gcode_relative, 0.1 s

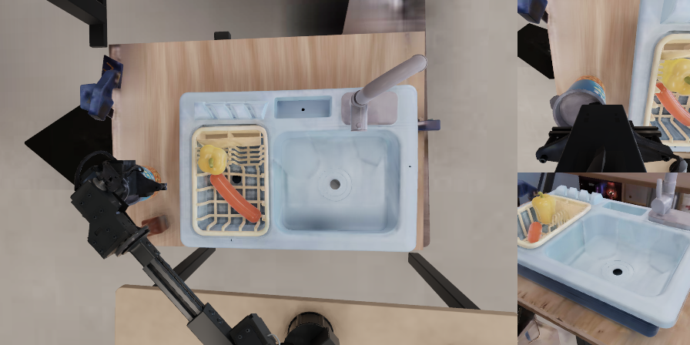R 306 265 107, 0 2 -100, 0 -100 -2, 8. Camera 349 -6 739, -4 13 -99, -2 -99 -13

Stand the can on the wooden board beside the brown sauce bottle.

G91 G1 X0.6 Y0.3 Z-10.1 A-0.1 B0.1 C0.0 S0.0
